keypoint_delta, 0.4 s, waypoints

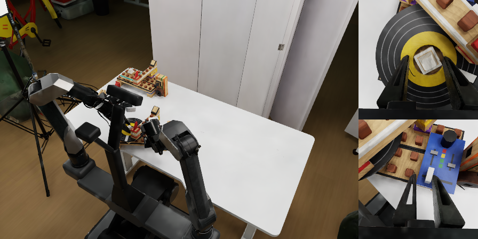R -113 957 867, -15 65 75, 98 1 20, 21. L -241 935 923, 50 86 14, 27 0 -96, 51. Camera 1042, 0 69 72, 100 0 0

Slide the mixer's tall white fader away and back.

R499500500506500501497500499 L496507502487506481494508492
